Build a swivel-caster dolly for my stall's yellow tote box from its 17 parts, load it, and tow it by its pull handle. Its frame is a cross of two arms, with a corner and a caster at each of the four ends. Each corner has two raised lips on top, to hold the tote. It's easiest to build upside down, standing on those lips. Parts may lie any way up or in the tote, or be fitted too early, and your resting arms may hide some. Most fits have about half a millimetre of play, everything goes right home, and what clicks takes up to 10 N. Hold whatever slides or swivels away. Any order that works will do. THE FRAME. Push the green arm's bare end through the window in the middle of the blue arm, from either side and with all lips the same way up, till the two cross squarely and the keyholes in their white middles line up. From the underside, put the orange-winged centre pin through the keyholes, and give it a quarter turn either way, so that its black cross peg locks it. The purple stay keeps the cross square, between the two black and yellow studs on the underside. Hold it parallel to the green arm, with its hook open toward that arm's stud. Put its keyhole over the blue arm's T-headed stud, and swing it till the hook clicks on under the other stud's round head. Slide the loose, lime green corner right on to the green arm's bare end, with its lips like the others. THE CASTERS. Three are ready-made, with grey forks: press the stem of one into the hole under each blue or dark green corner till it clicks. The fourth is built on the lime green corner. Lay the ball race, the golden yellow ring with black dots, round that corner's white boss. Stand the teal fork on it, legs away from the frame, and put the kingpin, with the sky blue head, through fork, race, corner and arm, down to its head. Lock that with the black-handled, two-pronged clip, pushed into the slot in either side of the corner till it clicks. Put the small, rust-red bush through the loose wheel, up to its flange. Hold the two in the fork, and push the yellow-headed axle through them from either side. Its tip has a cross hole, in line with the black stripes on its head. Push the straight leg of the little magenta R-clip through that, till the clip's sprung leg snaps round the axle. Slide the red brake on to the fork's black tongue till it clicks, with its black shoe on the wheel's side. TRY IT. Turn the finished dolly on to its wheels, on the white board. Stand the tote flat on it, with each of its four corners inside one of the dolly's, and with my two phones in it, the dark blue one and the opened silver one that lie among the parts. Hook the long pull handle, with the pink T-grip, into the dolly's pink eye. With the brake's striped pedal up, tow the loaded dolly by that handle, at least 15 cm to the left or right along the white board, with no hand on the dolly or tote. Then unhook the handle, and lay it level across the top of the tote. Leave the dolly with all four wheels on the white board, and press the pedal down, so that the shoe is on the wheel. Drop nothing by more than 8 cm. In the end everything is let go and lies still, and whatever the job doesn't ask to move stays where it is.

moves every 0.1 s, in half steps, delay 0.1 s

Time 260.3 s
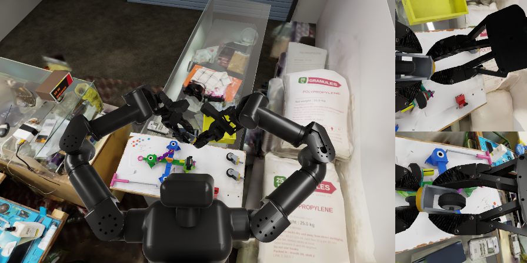C557 R503738388437577494525527593020e605679344 L497733392557577471459497409041e399686352

R527480492514486495500 L494510500
R522492475517478491505 L472510494504500508490
R516502471521474487505 L451512489509500519490
R514506467523472487507 L441502486514502527490
R514506467521470489505 L439496484516502531490
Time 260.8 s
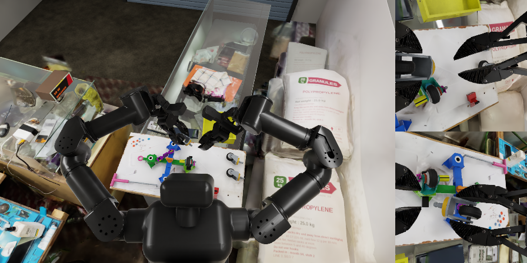C557 R509736383444583496510512599025e608677340 L489736391550583475459497409041e396684350

R514510467519470489506 L435494484518502533490
R514514465519470487500 L433500484518500535490
R516514465519468487505 L433506484518500535490
R516514467517468489500 L433512482516502535490e489480483
R516516467517470489508e513510489 L433520482516502535490e489486485
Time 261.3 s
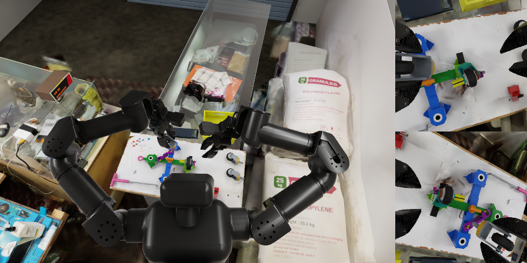C557 R513738374455589496478493597032e611676336 L469737387518598491460498408041e393674344

R516516465517470487507 L437524482516502533490
R512518463515468487508 L437528482516502531490
R514520465513466489505 L439532484514500529490
R516522465513466489506 L445532485512500529490
R516524467513468487500 L451530485512502527490
